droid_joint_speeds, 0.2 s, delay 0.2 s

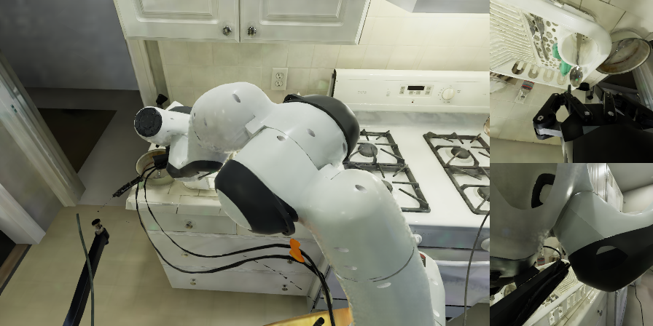R joints 53 33 -27 -101 -45 156 72, 698 340 193, 67 -15 -72, 6 99 -15, 62. Camera -88 273 837, 69 -14 -71, -19 -98 0

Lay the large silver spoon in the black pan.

[0.00, 0.01, 0.00, 0.01, 0.01, 0.00, -0.01, 0.30]
